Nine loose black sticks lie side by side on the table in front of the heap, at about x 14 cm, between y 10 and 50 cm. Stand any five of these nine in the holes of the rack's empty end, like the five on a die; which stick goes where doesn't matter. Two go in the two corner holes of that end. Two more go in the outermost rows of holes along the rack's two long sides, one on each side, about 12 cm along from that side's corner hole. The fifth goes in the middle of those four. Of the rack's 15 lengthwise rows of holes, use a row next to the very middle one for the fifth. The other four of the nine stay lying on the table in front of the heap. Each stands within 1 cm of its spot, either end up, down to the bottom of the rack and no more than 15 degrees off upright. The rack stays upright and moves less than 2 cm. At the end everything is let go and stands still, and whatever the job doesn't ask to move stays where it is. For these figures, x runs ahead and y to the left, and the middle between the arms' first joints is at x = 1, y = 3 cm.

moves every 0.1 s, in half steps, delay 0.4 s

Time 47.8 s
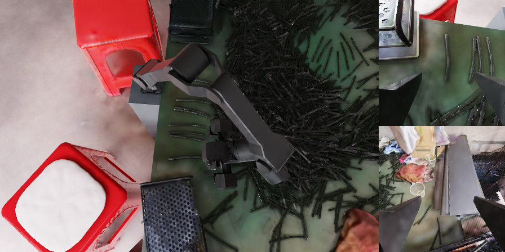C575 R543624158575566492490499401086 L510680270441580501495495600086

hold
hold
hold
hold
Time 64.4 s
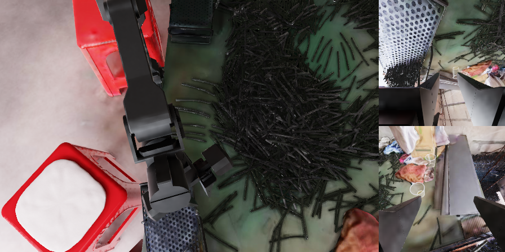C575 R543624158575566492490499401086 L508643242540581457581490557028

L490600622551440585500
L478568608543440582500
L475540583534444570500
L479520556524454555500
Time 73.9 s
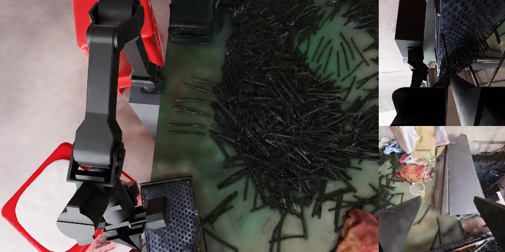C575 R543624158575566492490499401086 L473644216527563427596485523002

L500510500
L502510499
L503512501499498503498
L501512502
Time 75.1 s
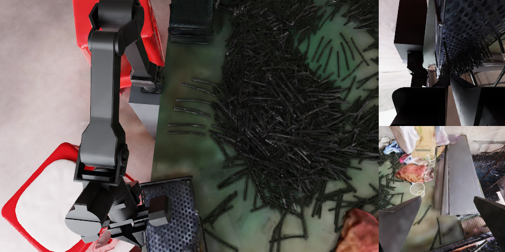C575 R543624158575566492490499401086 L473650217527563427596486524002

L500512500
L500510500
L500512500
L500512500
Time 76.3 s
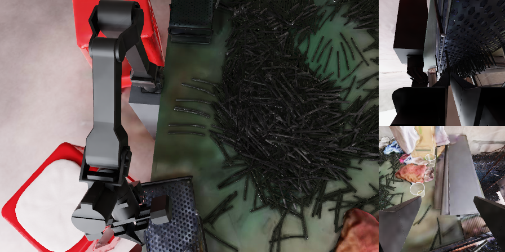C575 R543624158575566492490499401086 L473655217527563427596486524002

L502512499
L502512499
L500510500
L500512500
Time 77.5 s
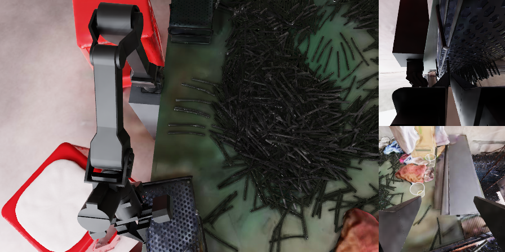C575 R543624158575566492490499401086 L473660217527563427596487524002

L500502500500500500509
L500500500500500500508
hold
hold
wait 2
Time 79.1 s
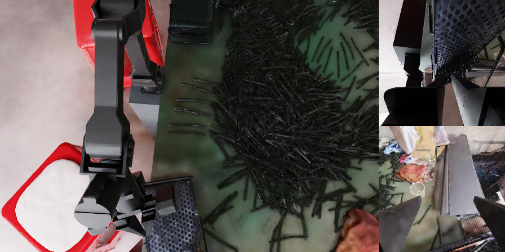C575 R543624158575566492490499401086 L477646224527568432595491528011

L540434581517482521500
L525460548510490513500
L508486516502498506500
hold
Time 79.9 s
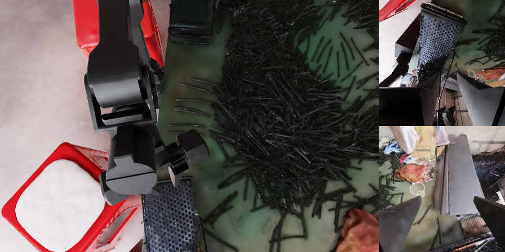C575 R543624158575566492490499401086 L489625246521584449589505545028

L575642543550466534500
L582662571557456546500
L576668599559446558500
L556656620556440566500
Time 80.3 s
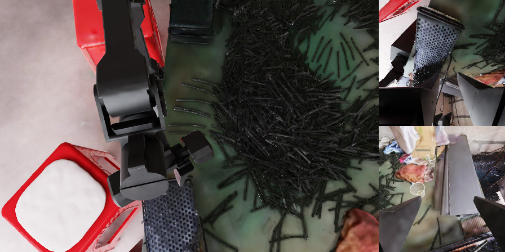C575 R543624158575566492490499401086 L493631247520588457586505550028

L533634627551436568500
L510606619543438567500
L495578601532444560500
L486552574523456547500
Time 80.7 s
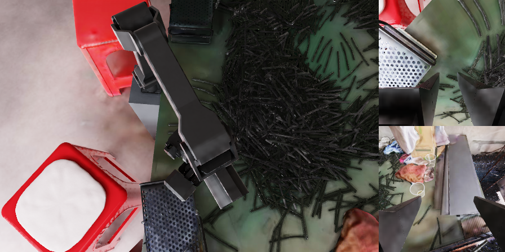C575 R543624158575566492490499401086 L508662264494600497563506577028

L489528543514472529500
L496510517505488513500
hold
hold
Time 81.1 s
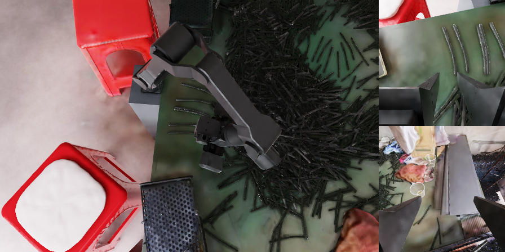C575 R543624158575566492490499401086 L510682286450586512525501597028

hold
hold
L499502498500502500492
L499506498500502500492
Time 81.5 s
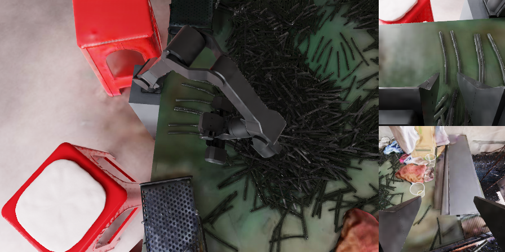C575 R543624158575566492490499401086 L509684290441580510516499599028

L497508499
L497510499
L500506500
L500506500
L499508498
L500510500
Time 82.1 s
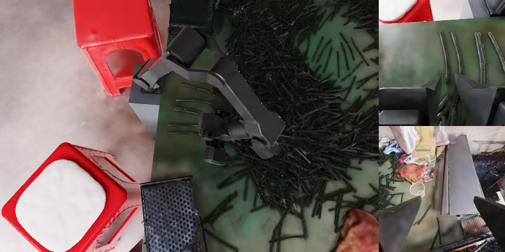C575 R543624158575566492490499401086 L508685289441580511517499599021

L498510501
L498510501
L500510500
L500510500
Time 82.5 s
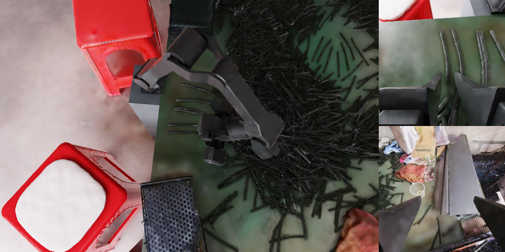C575 R543624158575566492490499401086 L508687289441580511517499599021

L500500500
L500500500
L502500499
L502500499
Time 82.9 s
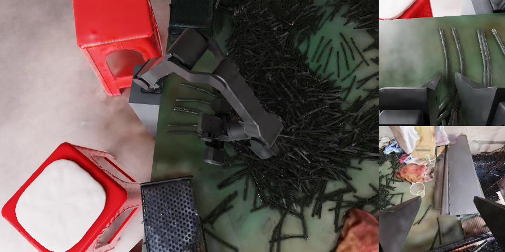C575 R543624158575566492490499401086 L508688289441580510516499599021

L501498502
hold
L500500500499500498479
L499500498499500498479
L500500500500500500494
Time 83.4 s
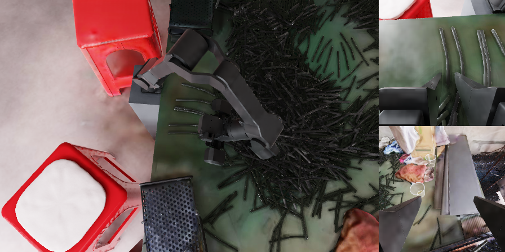C575 R543624158575566492490499401086 L508688289441580511516499599021

hold
hold
hold
hold
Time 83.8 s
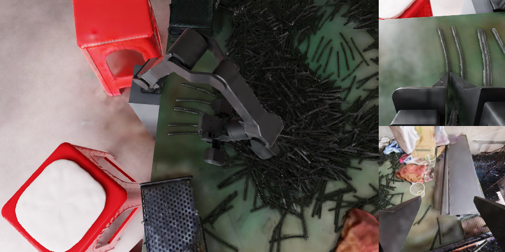C575 R543624158575566492490499401086 L509688289442580510517499599002

L497480493499502496498
L495460487496502495498
L492450480490510485498
L490450476484516476498
L489454472480520471498
L490458474480520471498
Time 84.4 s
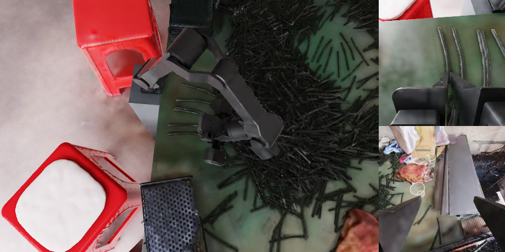C575 R543624158575566492490499401086 L508686288443581510518500598002

L490460476482520471498
L488460475483520472498
L490460474481520473498
L490460474480520471498
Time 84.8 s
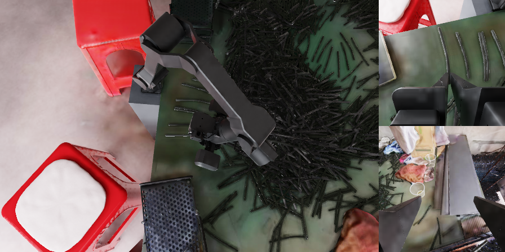C575 R543624158575566492490499401086 L507676283457590506528507596002

L489460472480520471498
L489460472480520471498
L489460472480520471498
L490460474482520471498
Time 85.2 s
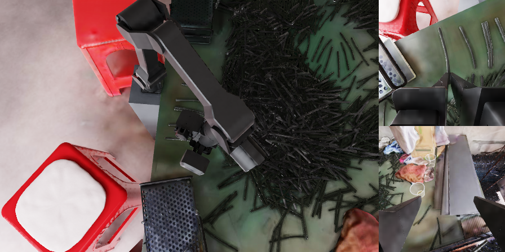C575 R543624158575566492490499401086 L505668278476597499543512590002

L489460472482520471498
L489460472480520471498
L489462472481520473498
L489462472480518471498
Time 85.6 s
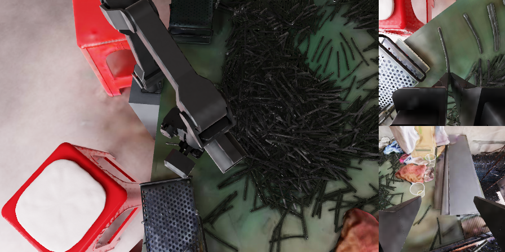C575 R543624158575566492490499401086 L503660272495599488558513581002

L488460470482518471498
L488460470482520471498
L489460472482520471498
L488460470480520471498
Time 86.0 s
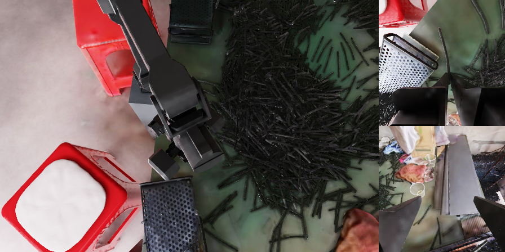C575 R543624158575566492490499401086 L501652267511596474571511570002

L488460470480520471498
L488460470480520471498
L489458472482520471498
L487460473483520472498
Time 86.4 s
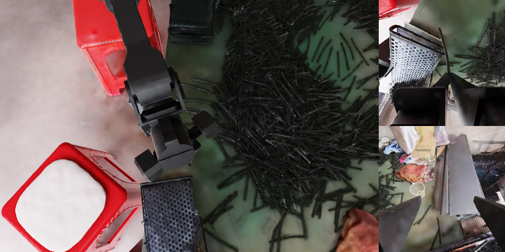C575 R543624158575566492490499401086 L498645261526588460581503559002

L486460471481520473498
L486460469480520471498
L491476482488512481498
L498492494497504493498
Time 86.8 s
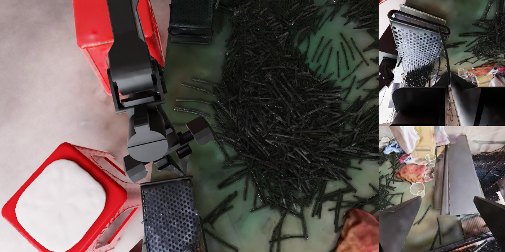C575 R543624158575566492490499401086 L496637254535575444588493546002

hold
hold
hold
hold
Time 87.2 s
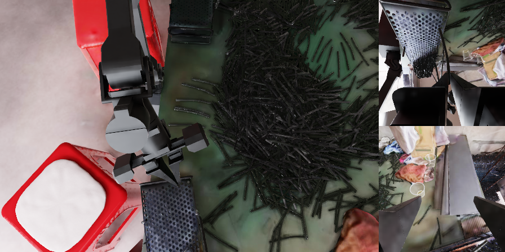C575 R543624158575566492490499401086 L494631249539563433591484537002

L494508479499502498498
L474524433498506494498
L455540402496508489498
L457538418494506491499
L476518462496504495498
L497504493
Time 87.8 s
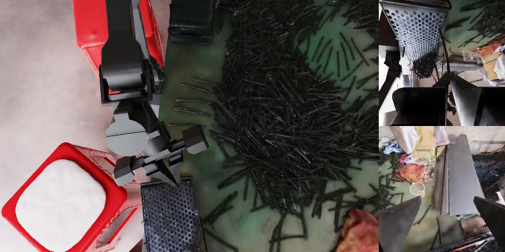C575 R543624158575566492490499401086 L493632246539563432591483536002

hold
hold
hold
hold
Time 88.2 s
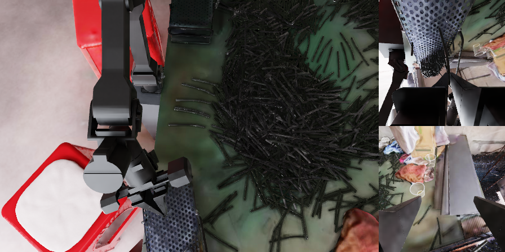C575 R543624158575566492490499401086 L487638234539559429592479533002

L500504500
L500508500
L500510500
L500510500
L502510499501500497498
L502510499
L500506500
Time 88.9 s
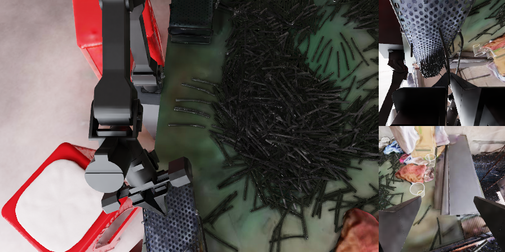C575 R543624158575566492490499401086 L487639234539559429592479533002

L500506500
L500508500
L500510500
L499510498
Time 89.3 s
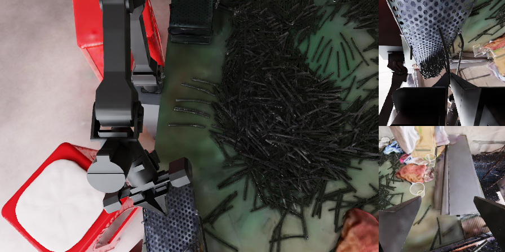C575 R543624158575566492490499401086 L487640234540559429592478533002

L499512498
L500510500
L500510500
L500508500
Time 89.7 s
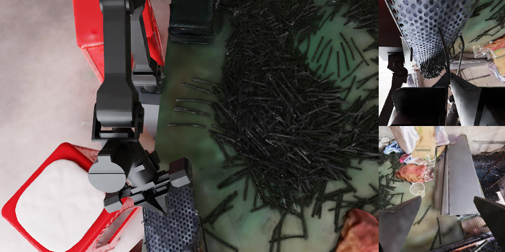C575 R543624158575566492490499401086 L487641234540559429592478533002

L500510500
L500510500
L500510500
L500510500
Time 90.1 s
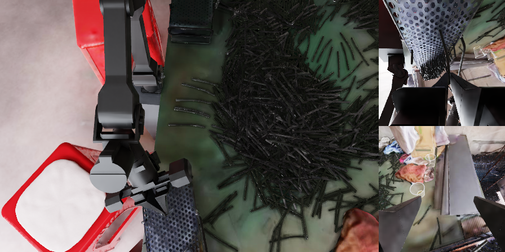C575 R543624158575566492490499401086 L487643234540559429592478533002

L500510500
L500508500
L500510500
L500510500
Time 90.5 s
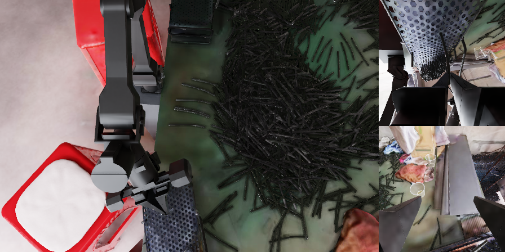C575 R543624158575566492490499401086 L487645234540558429592478533002

L502510499
L502510499
L502510499
L501510502499500503498
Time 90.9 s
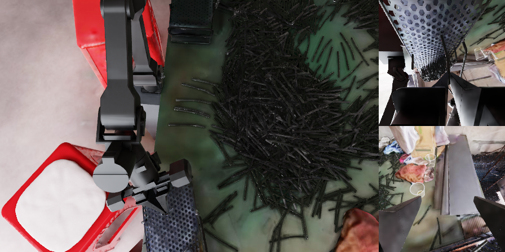C575 R543624158575566492490499401086 L487647234540558429592478533002

L500510500
L502508499
L500508500
L500510500
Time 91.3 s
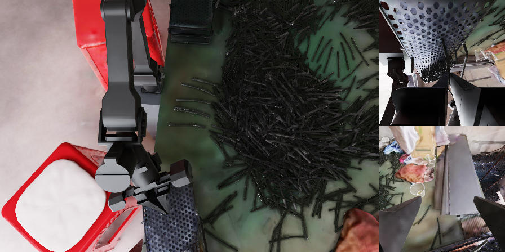C575 R543624158575566492490499401086 L487649234540558429592478533002

L500512500
L500510500
L500510500
L500510500
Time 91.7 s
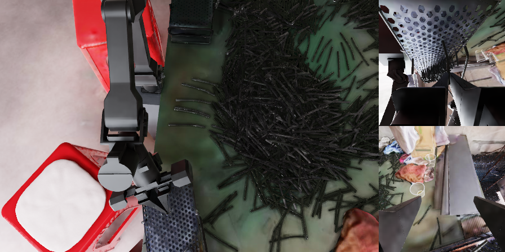C575 R543624158575566492490499401086 L487650234539558429592479533002

L500510500
L500510500
L499510498
L500510500
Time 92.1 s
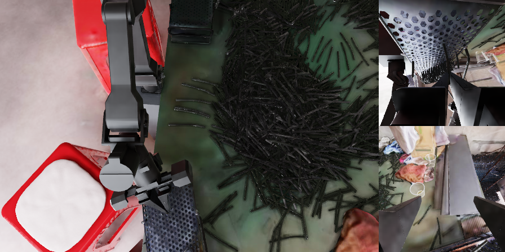C575 R543624158575566492490499401086 L487652234539558429592479533002

L498510501
L498510501
L500508500
L502510499
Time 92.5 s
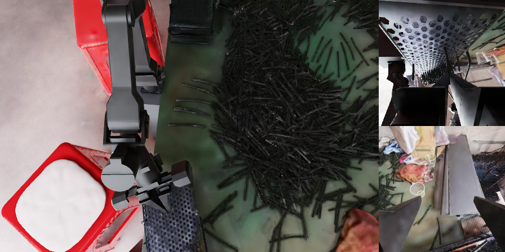C575 R543624158575566492490499401086 L487654234539558429592479533002

L502510499501498502498
L502510499
L500510500
L500510500498498501498
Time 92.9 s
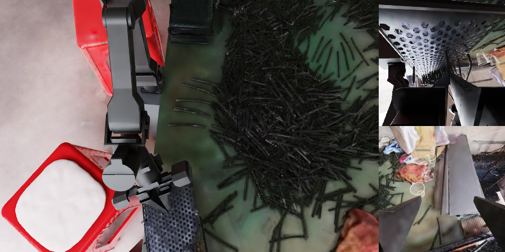C575 R543624158575566492490499401086 L487656234539558429592479533002

L500510500
L500510500
L503510501501498502499
L500512500
